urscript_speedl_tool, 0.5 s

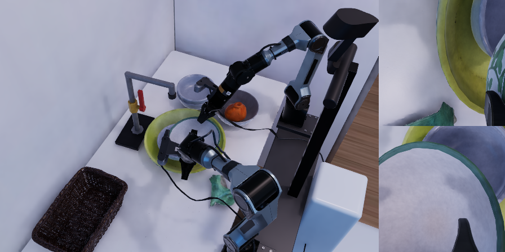R 53 1011 859, -52 83 -17, 42 43 80, 42. L -2 1030 696, -3 90 44, 20 -42 88, 7. Camera 1186, 0 78 63, 100 0 0

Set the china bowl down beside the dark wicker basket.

speedl(in_tool([0.025, 0.003, -0.042, -0.03, 0.01, 0.03]), a=5) # right
rq_move(149) # right
speedl(in_tool([0.003, -0.013, -0.002, 0.00, 0.01, 0.00]), a=5) # left
rq_move(255) # left
